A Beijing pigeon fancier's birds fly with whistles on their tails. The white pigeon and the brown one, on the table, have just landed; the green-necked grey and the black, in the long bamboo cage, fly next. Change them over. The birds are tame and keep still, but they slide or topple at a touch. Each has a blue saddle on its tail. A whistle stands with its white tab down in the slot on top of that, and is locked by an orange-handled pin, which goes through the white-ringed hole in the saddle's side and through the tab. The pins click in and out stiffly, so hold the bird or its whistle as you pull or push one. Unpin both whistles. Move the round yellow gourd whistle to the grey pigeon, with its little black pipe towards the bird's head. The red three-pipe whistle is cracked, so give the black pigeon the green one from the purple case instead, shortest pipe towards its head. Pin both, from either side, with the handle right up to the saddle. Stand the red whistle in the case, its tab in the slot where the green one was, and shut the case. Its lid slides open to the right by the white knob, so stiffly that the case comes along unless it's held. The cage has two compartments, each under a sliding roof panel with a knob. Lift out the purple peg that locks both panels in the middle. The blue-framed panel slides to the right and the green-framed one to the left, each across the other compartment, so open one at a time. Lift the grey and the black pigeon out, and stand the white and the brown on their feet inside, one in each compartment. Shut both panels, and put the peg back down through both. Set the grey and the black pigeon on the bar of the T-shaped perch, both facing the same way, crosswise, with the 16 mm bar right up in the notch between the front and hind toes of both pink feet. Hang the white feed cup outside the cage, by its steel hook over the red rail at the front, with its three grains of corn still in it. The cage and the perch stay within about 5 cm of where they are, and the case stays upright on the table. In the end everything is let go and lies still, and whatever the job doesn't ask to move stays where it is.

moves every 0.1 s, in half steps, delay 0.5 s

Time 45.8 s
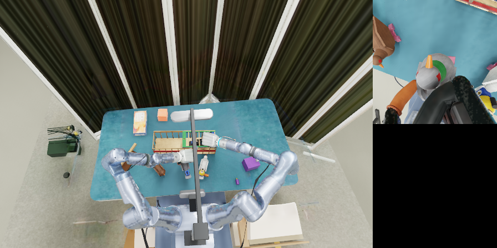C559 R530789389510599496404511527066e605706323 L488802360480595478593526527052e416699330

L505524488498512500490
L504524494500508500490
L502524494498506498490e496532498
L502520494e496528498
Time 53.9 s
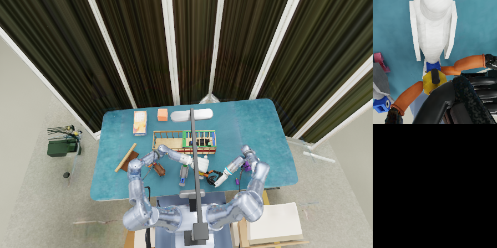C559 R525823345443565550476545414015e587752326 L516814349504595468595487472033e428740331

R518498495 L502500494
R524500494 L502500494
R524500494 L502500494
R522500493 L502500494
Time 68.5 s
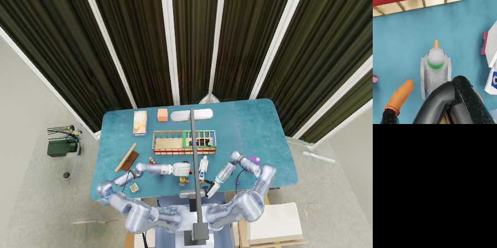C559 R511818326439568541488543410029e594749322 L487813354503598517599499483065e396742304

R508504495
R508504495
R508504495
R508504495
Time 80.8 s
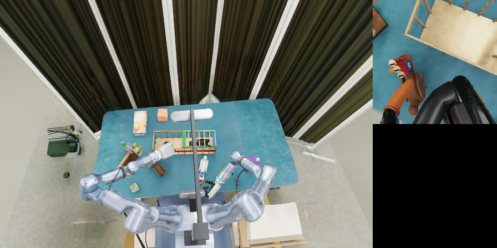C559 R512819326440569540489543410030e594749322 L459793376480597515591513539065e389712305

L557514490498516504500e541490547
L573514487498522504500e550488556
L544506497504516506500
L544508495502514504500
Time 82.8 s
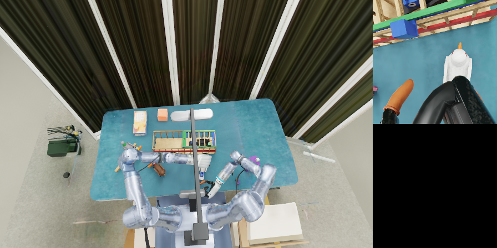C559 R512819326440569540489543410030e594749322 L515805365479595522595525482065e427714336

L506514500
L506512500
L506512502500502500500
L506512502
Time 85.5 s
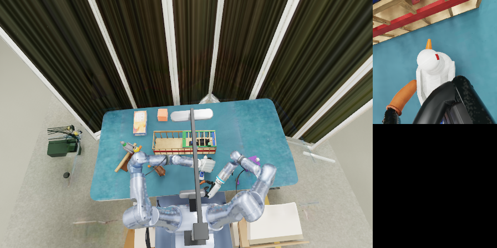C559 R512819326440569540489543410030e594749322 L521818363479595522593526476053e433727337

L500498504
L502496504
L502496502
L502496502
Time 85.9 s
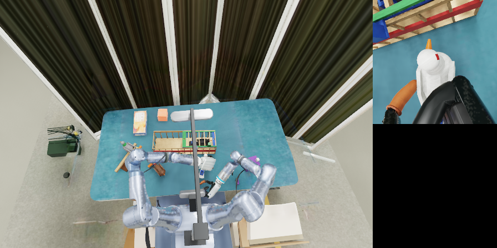C559 R512819326440569540489543410030e594749322 L520810363479595523593527476053e433719338

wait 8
L484488505500482500490
L467476510498466502490
R517498509494516504512 L457466515500462504490
R535494518490530505512 L457464517502460504490
R546494525488538505518 L457466517502460502490
R544490525487538507514 L457468517500460502490
R542490525487538507518 L455470519500460504490
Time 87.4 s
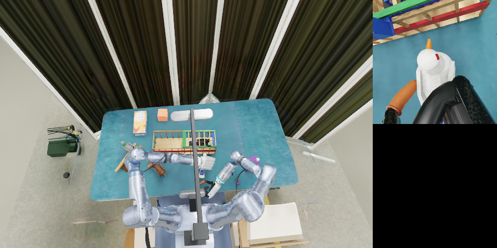C559 R512819326440569540489543410030e595749321 L518809364477595519595526484053e434715338

R544492525488538505513 L455470517500460504490
R542492525488538505518 L455470517500460502490
R542492525487538507514 L455470519500460502490
R542492525487538507518 L452470521500460502490
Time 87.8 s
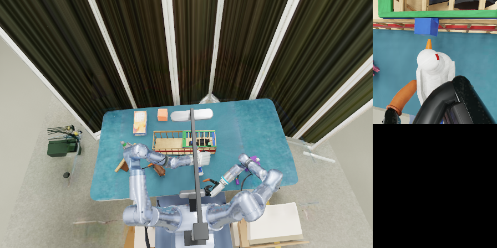C559 R518817329446570546470536411044e601750314 L510802366471595511595528511053e440700337

R544492525488538505513 L452472523500460502490
R544492525488538505518 L450474525500460502490e534458474
R544492527487540507514 L450474525500460502490e536460474
R544492525487540507508 L450472529502462504490
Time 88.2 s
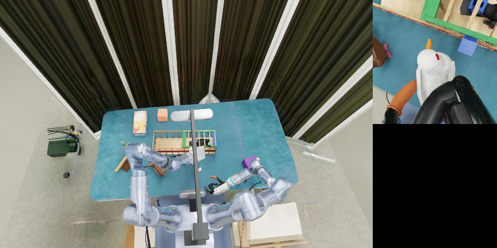C559 R527815334456573553447526419063e607750303 L501796370468595501588530537053e445690334

R544492525488538505500 L450474531502460502490
R544494525488538505500 L445478536502460502490
R544494525490538505500 L443480540502460502490
R543494523490538505500 L443484544502462500490
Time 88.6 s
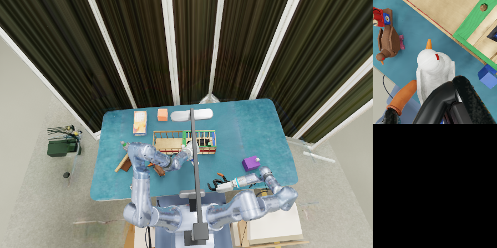C559 R535814338467576556427516434082e610750293 L492791373468594490573531561053e451682330

R541494521490536505500 L443488546502464500490
R529496516492524503500 L458494533502474500490
R527496514494522502500 L462500534502478500490
R529494516494526504500 L455502541504474500490
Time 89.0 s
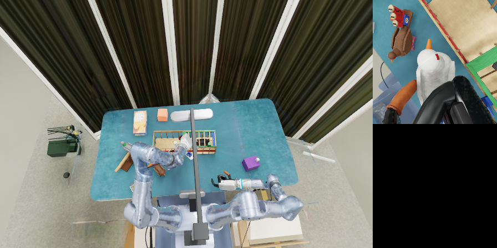C559 R544812343478580556411507454084e612749282 L481787380471594482553532579053e456677326

R531498514492526503500 L449500545504472500490
R531498516492526503500 L449504543502474500490
R533496516492526503500 L447506547504472500490
R531496514492526503500 L449504543504474500490
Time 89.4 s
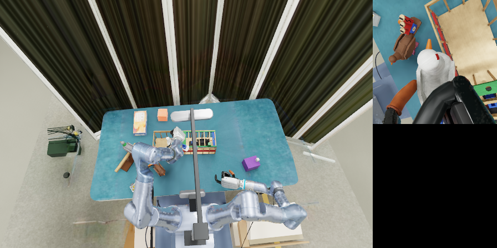C559 R550811346486583554404502473084e612748274 L472784387476594477534530589053e458677325

R533496516492528503500e487500461 L466532528502482500490
R535496516492530503500e485502459 L477560518500488500490
R529498514494524502500 L483562507498494502490
R531496514492528503500 L490550503
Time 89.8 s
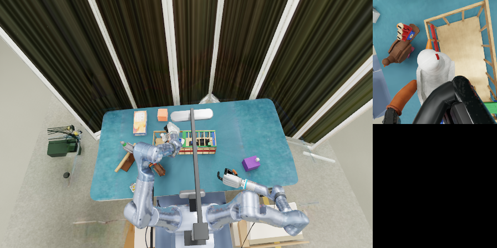C559 R555810349493586551400498490084e611747267 L462784396481595476517528594053e459681328

R539494519490534505500 L496546504
R547494519489538507500 L494542500
R547494519490540505500 L494532500
R545496517490540505500 L494522502
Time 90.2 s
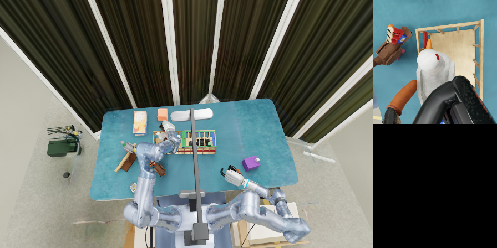C559 R561809352500588547401495509084e609746260 L456791402485596475506526596053e459688332

R543496517490538505500 L496518500
R545496515489538507500 L496510500
R545494515489540507500 L496504502
R545496515488540505500 L494500502
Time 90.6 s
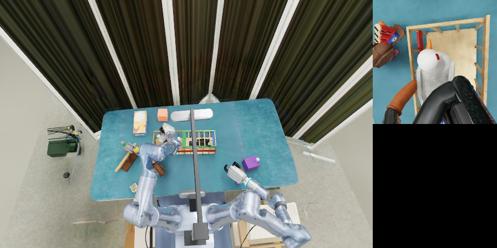C559 R569807355506592540405492532084e607745254 L456799402485596474505527596053e461695334

R545496515490540505500 L494500500
R545496513490540505500 L494500500
R545498513489540507500 L496500502
R543496513489538507500 L496500502
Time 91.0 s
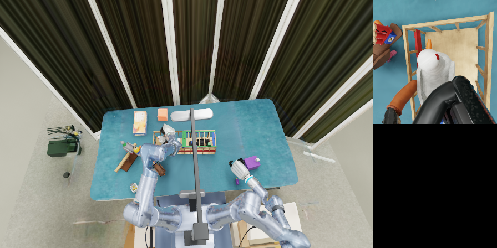C559 R577806358511595531418491556084e604745248 L456802402485596474505527596053e461697335

R543496513488538505500 L494500502
R541496515488538505500 L494500500
R539498515490536505500 L496500500
R524498508494522504500 L496500500
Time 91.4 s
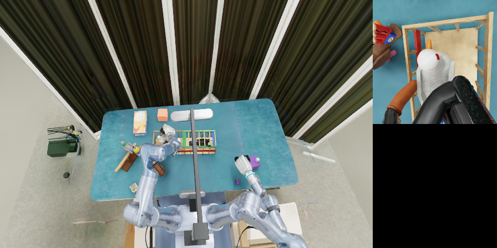C559 R585805361514597520436493577084e601746246 L456802402485596474505527596053e461697335

R512510503498512504500e503508516 L496500502
R508520503498508502500e499510510 L496500502
R510524503496506498500 L496500500
R504518502 L496500500
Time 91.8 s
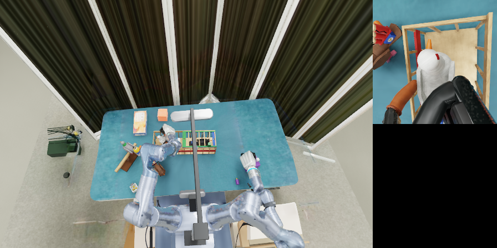C559 R594804364513599509459498591084e601750250 L456802402485596475505526596053e461698335

R504516500500504500500 L496500500
R504514500 L496500500
R502514502500504502500 L496500500
R502514502 L496500502
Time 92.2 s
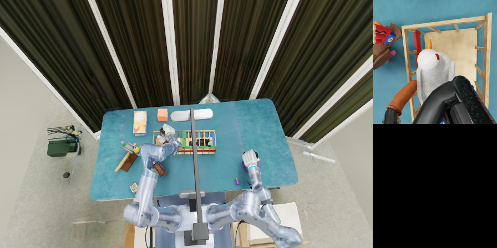C559 R597806365512599505467499594085e600753253 L456802402485596475505526596053e461698335

R502510502 L496500502
R502504500 L496500502
L496500500
L496500500
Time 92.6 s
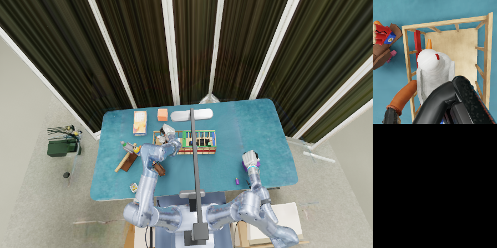C559 R597810365512599504470499595085e598756254 L456802402485595474505527596053e461698335

L496500500
L496500502
L496500502
hold
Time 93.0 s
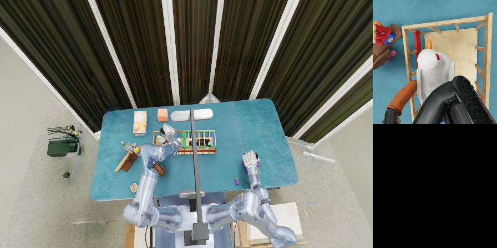C559 R598811365511599504471500596085e597757254 L456802402485596475505526596053e461698335

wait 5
R500530502498508500500 L498500498500502504490
R500560502498514500500 L498500498500504506490
R498548500498512502500
R496524500 L502524498
R500518500 L500548498
R500514498500500500460e504498502 L500564496
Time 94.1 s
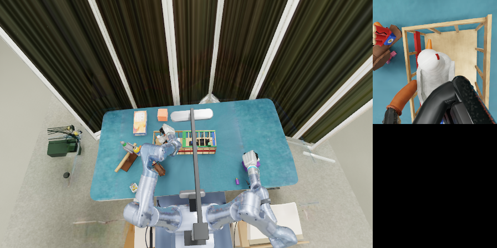C559 R598812365512599504472500596085e596758254 L455802402484595475505527596053e461698335

R500504500500500500460e512494503 L500562498
R502500500498498496460 L500538498
R502500500500500498460 L500530498
R502500500500500498460 L500528502
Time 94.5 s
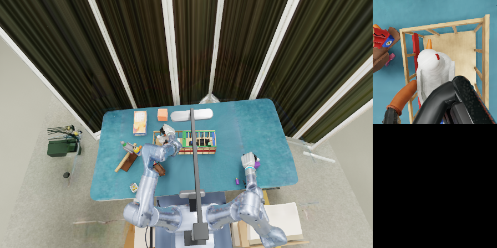C559 R598820366511599502477500597085e589764255 L455805403482595475506526596053e462700335

Re510494503 L500530498
Re514492505 L500522498
L502510500500500500518
L502504498500500500518
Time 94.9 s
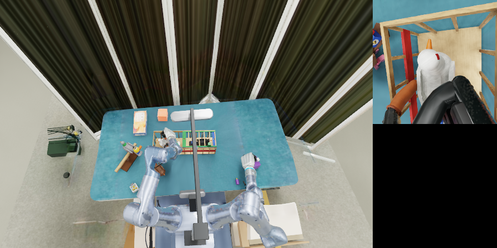C559 R598821365511599503477500597070e590764255 L455815402481595475506527596053e463709337

L500502498500500500516
L502502498500500498505
L502502496
L500502496
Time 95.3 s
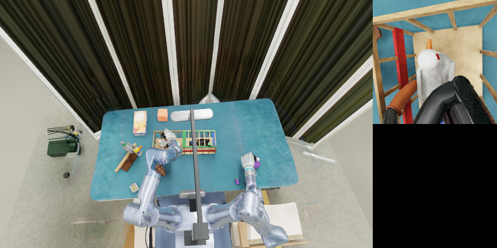C559 R598821366511599503477499597070e591764255 L455819402481595475506527596053e463713337

hold
R500494500
R500488500
R498484500
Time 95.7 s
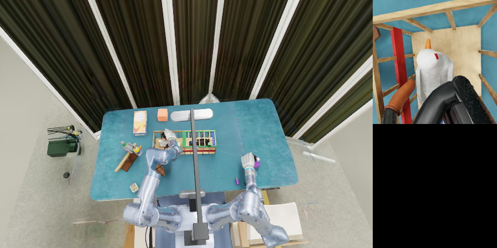C559 R598821366511599503477500597070e591763255 L455819403481595475506526596060e463714337

R498484500
R498486500
R500486500
R500486500e522486505
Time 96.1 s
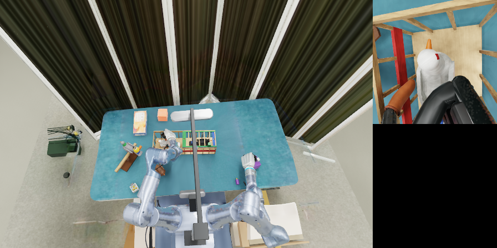C559 R598820365512599503478500597070e592763255 L455819402481595475506526596060e463714337

R500486500e522486507
R500490500
R498496500
hold
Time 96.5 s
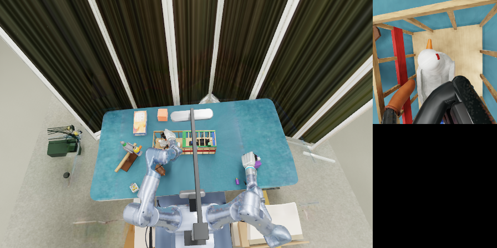C559 R598817365512599503477500597070e594762256 L455819402481595475506526596060e463713337

hold
hold
hold
hold
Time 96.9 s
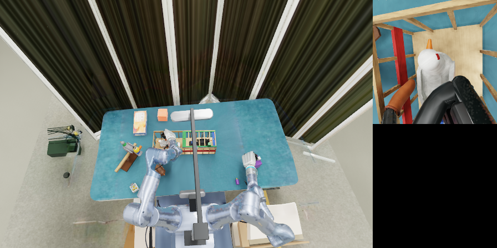C559 R598815365512599503477500597070e597760256 L455819402481595475506526596060e463713337

hold
L500472500
L500444500
L502424506
L500424504
L520428497505500492496
L539432491509498483500
L555454484514500475500
L561470482516498471500
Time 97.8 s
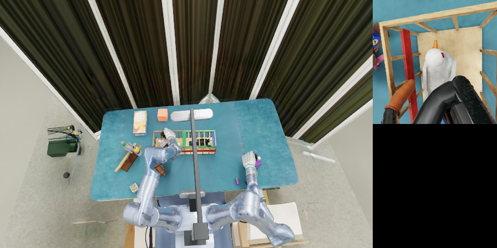C559 R598815365512599503477500597070e597760256 L455813402482595475506527596060e462707336

L541488487509502483500
L539486489509502483493e478496503
L553484484514498473493
L541488489511500481500
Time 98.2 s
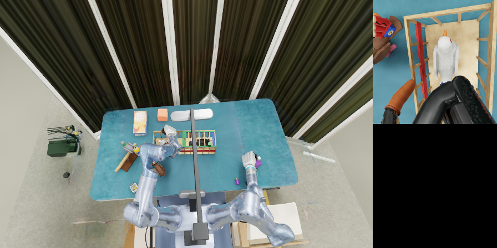C559 R598815365512599503477500597070e597760256 L461800400492597479507522597060e460695334

L539490489511500483500
L553486484514498475495
L543492485509502483495
L541492485509500483494
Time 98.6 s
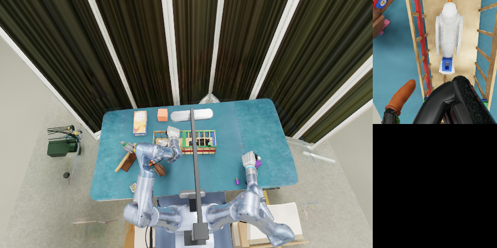C559 R598815365512599503477500597070e597760257 L471797397510599487508512599056e457692334

L555488482514498473500
L543494481509502483500
L541494483509500483495
L557488482514496473495
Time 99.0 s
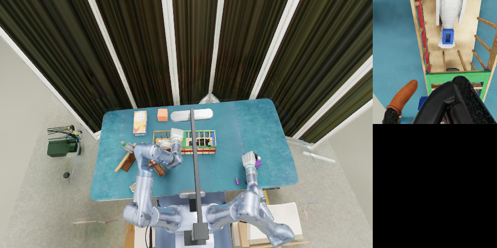C559 R598815365512599503477500597070e597760257 L481794394526596495508503600051e455693335

L545496481509500483500
L537498482509502485496
L541490487511498479495
L545494481509500481500
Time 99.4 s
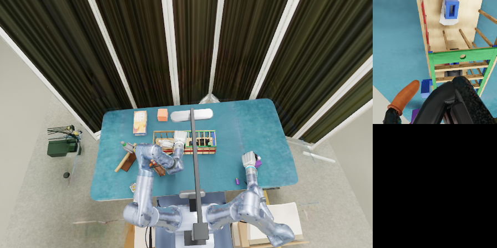C559 R598815365512599503477500597070e597760257 L490792391541591503506494600045e455696336

L527498488505500490500
L517512493502502494500
L512520495504500494500
L510524495
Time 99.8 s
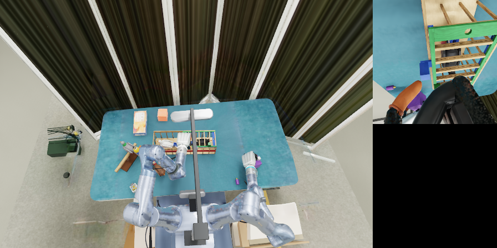C559 R598815365512599503477500597070e597760257 L499790388555583511503486599037e458701337

L508520495502500498500
L508514499e498526502
L506514498502500498500e496524502
L508514499
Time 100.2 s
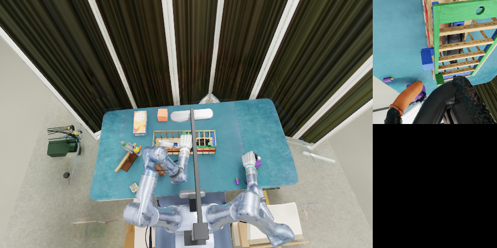C559 R598815365512599503477500597070e597760257 L504790386561578514501482598036e460706337

L508514497502502496500
L506510498
L502506498
hold
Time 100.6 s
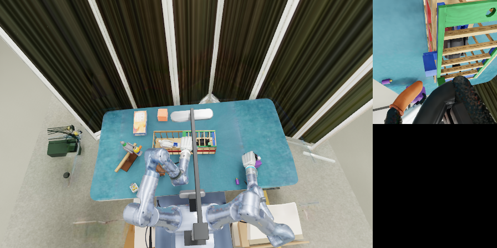C559 R598815365512599503477500597070e597760257 L505794385563576515500481598036e461712337

hold
hold
L502518500
L500534500
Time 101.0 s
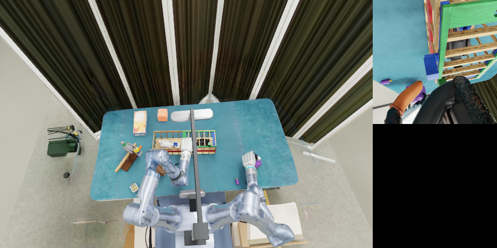C559 R598815365512599503477500597070e597760257 L507796385564575515500480598036e461715337

L500538498
L500530498
L502514498500500500466
L500506498500500500466
L500500500500500500485
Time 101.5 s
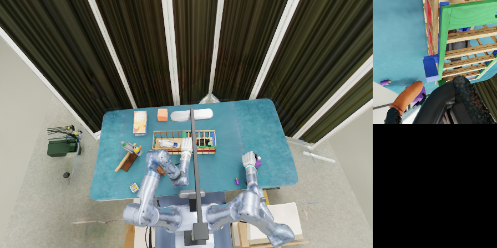C559 R598815365512599503477500597070e597760257 L507798385565575516500479598036e462717337

L500500500500500500485
L500500500500500500485
L494500500
L488500499
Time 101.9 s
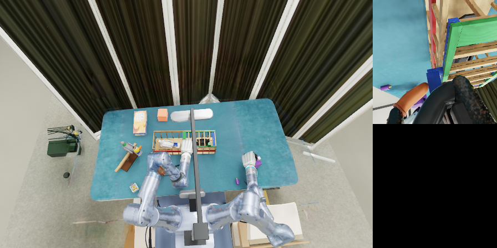C559 R598815365512599503477500597070e597760257 L507803385564575516500479598019e463721337

L472500500
L460500499
L444500500
L434500500
L428500499
L426500499
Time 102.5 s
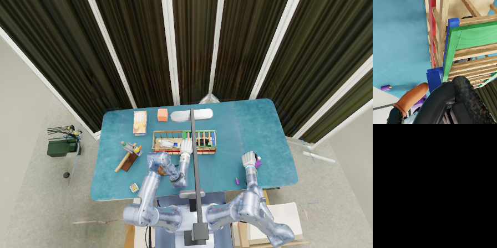C559 R598815365512599503477500597070e597760257 L505803385564575516500479598019e461721337

L446500500e452496503
L446500500e450496501
L434500500
L440500500
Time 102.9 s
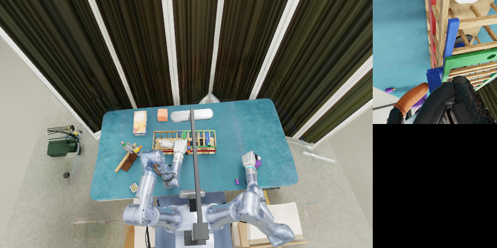C559 R598815365512599503477500597070e597760257 L494803385565575516500479598019e454720339

L440500500
L432500499
L444500500
L452500499
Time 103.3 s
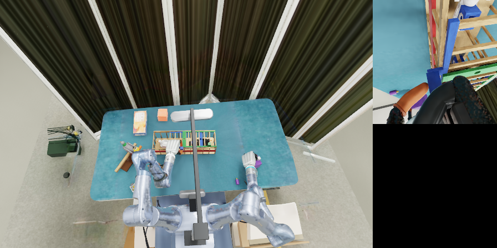C559 R598815365512599503477500597070e597760257 L482803385565575516500479598019e445719339

L456500499
L458500499
L472500500
L478500501
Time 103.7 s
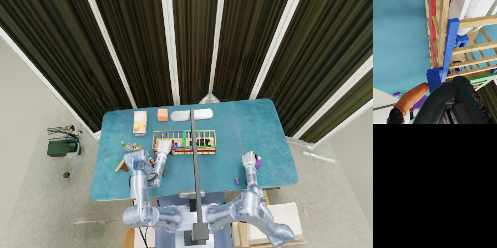C559 R598815365512599503477500597070e597760257 L469803385565575516500479598019e437718339

L480500501
L480500501e476498494
L482500501e478498495
L484500501
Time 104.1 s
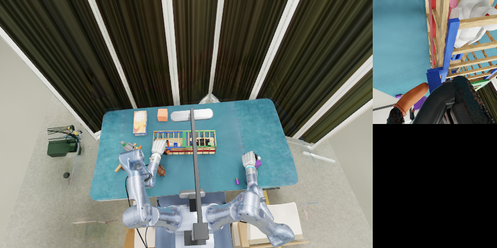C559 R598815365512599503477500597070e597760257 L461803385565575516500479598019e431717338

L488500501
L488500501
L486500501
L488500501
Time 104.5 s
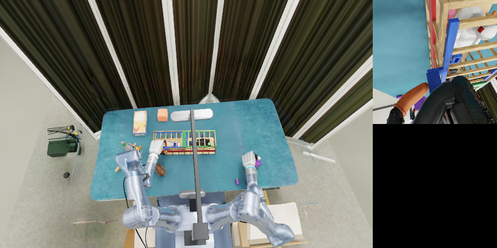C559 R598815365512599503477500597070e597760257 L458803385565575516500479598019e428716337

L494500502500500500528
L494500502500500500528
L494500502500498500520
L498498502500500500506
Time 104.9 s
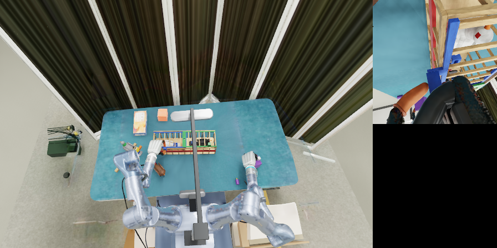C559 R598815365512599503477500597070e597760257 L456803385565575516500479598019e426716336

hold
hold
hold
hold
